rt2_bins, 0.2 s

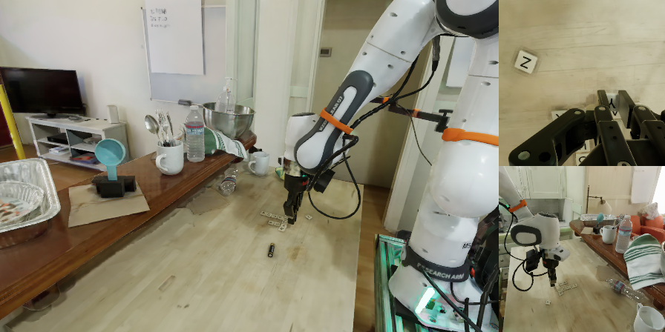R 361 -102 34, -1 1 -100, 9 100 1, 17. Camera 224 637 525, 34 -86 -39, -92 -39 4

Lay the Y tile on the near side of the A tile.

0 128 129 126 129 129 130 254
